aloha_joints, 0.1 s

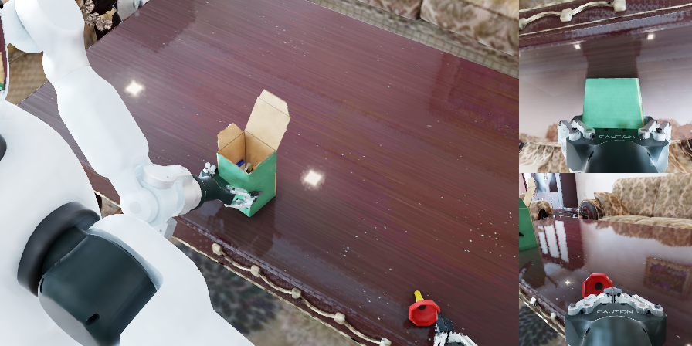R joints -60 23 -9 54 72 35 -51, 430 -501 29, 77 52 -36, 56 -83 0, 2. L joints -19 -78 102 -105 76 34 70, 482 -37 54, 80 -15 -58, 18 98 0, 89. Camera -165 -493 1064, 52 34 -78, 54 -84 0
[-0.336, -1.359, 1.781, -1.826, 1.322, 0.589, 1.219, 0.88, -1.050, 0.398, -0.164, 0.939, 1.258, 0.618, -0.886, 0.02]

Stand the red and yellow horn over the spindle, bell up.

[-0.336, -1.359, 1.781, -1.826, 1.322, 0.589, 1.219, 0.48, -1.052, 0.395, -0.161, 0.942, 1.262, 0.616, -0.891, 0.00]
